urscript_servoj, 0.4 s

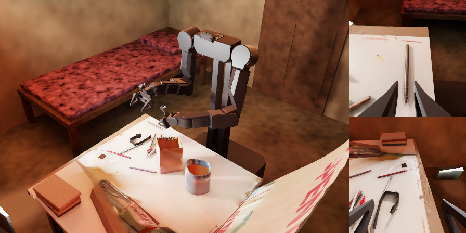R joints 1 5 -2 -112 -6 -2 43, 448 -232 179, 93 -1 -37, -2 -100 -3, 100. L joints 20 -3 -40 75 15 -48 -34, 342 -140 47, 5 -82 -57, -100 -7 0, 23. Camera 1543 1059 1255, -61 -55 -56, -67 74 0
servoj([0.0148, 0.0822, -0.0333, -1.9577, -0.1094, -0.0278, 0.7554]) # right
rq_move(1) # right
servoj([0.3469, -0.0457, -0.6994, 1.3175, 0.2547, -0.8463, -0.5951]) # left
rq_move(197) # left

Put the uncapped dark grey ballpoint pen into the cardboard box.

rq_move(2) # right
servoj([0.3560, -0.0422, -0.7098, 1.2838, 0.2216, -0.8556, -0.5424]) # left
rq_move(194) # left
